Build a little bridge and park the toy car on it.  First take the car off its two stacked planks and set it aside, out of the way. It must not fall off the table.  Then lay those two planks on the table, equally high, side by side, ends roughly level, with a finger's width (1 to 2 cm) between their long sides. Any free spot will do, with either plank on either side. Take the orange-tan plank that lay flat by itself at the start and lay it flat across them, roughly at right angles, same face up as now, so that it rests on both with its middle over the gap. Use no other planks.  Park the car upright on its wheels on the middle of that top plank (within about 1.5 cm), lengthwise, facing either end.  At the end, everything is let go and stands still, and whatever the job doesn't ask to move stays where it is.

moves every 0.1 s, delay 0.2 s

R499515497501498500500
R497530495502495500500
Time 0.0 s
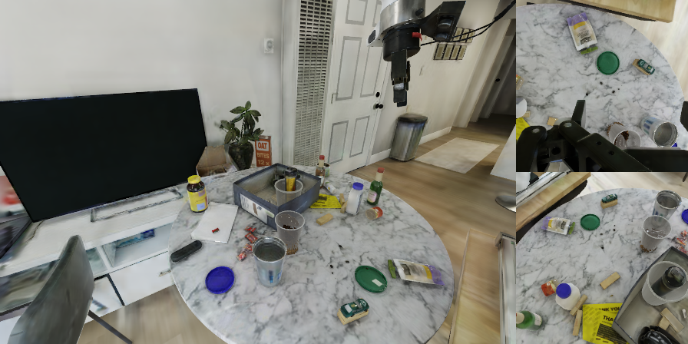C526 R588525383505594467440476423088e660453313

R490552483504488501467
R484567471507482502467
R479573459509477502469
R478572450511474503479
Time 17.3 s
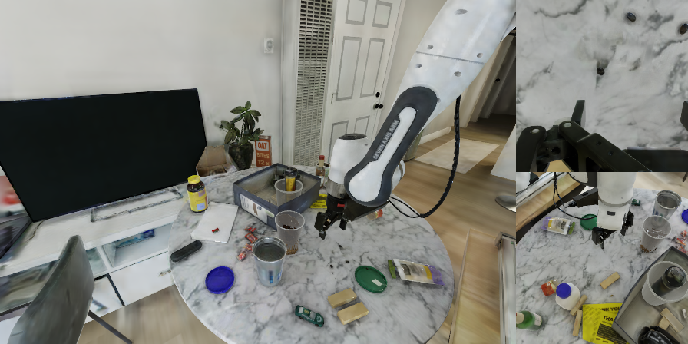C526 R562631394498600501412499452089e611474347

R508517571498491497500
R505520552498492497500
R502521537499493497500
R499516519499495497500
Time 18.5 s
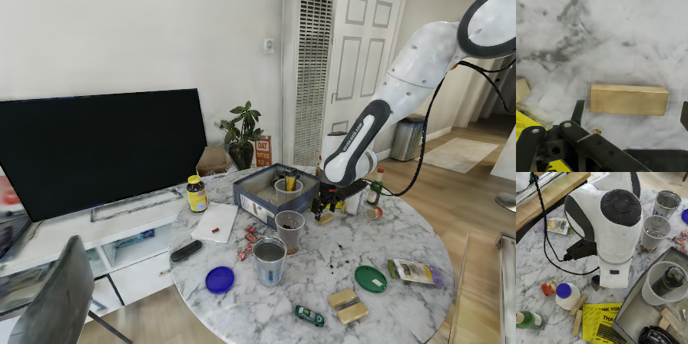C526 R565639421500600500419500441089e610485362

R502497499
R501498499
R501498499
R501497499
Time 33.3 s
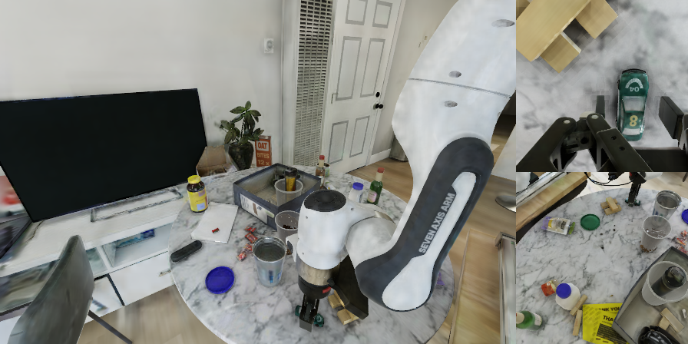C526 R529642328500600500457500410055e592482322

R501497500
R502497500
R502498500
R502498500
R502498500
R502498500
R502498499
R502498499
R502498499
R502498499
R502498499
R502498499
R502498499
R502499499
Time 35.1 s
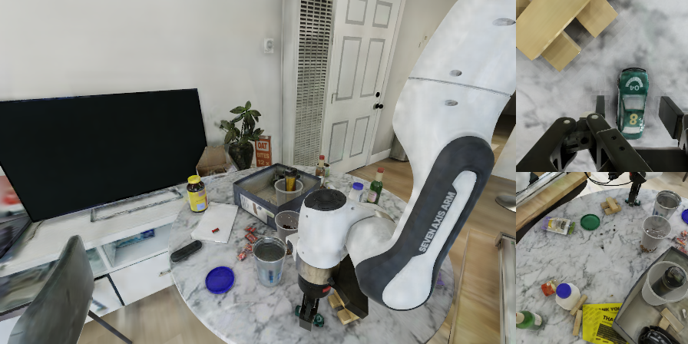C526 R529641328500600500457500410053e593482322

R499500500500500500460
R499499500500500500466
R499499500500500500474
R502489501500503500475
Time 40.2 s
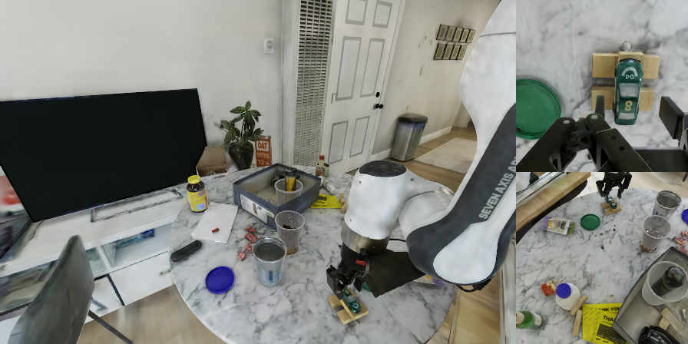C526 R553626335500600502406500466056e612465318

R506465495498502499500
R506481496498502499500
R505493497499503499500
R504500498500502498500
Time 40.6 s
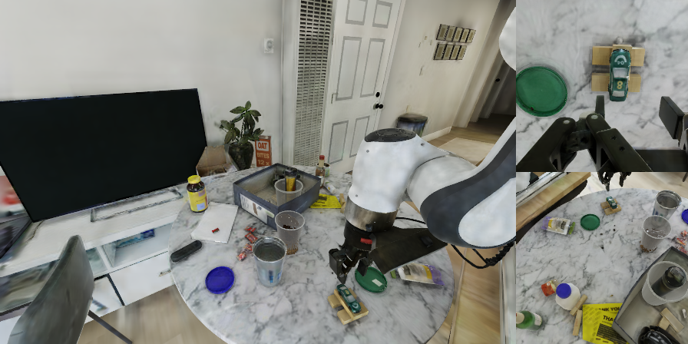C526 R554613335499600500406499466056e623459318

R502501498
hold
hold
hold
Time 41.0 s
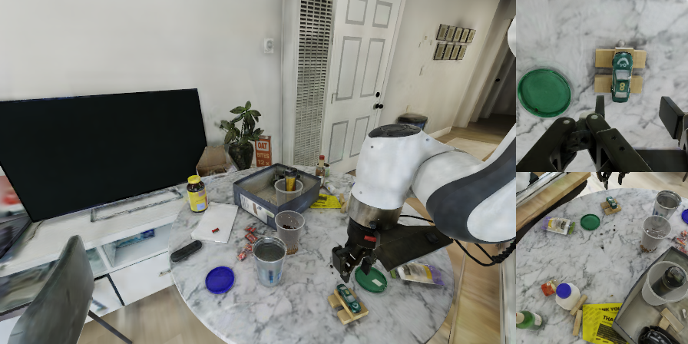C526 R555613334500600500406500467056e625458318

R498500501
R498500501
R498500501
hold
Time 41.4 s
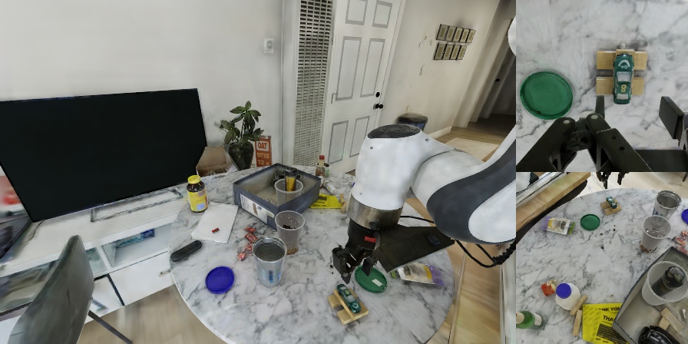C526 R555613334500600500405500468056e625458318

hold
hold
hold
hold
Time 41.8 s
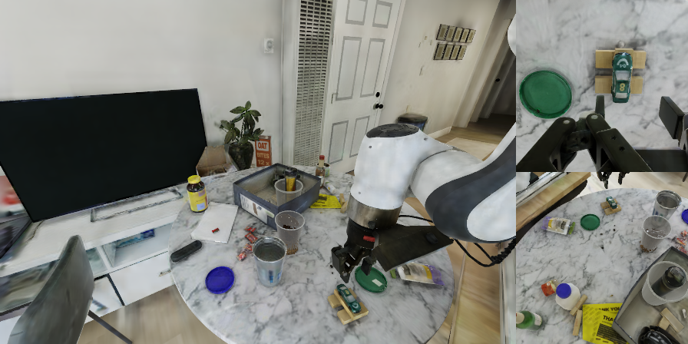C526 R554613334500600500405500468056e625458318

hold
hold
hold
hold
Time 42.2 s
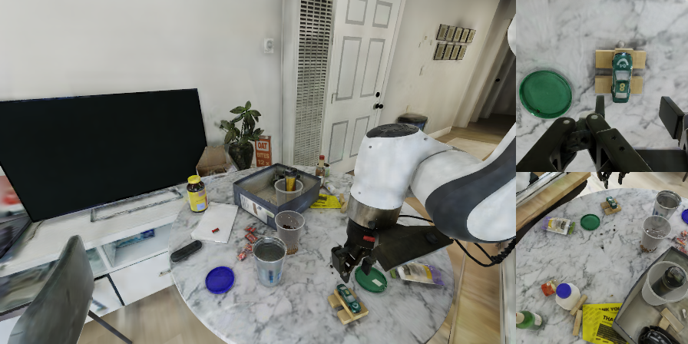C526 R554613334500600500405500468056e625458318

hold
hold
hold
hold
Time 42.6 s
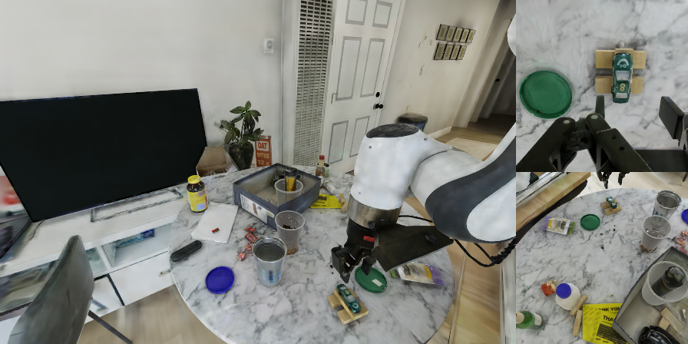C526 R555613334501600500405501468056e625458318

hold
hold
hold
hold
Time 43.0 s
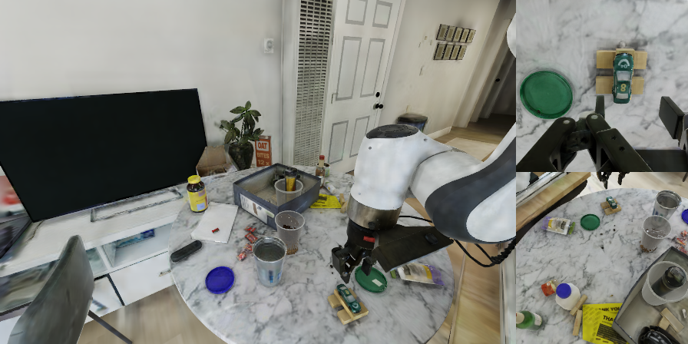C526 R555613334501600500405501468056e625458318

done
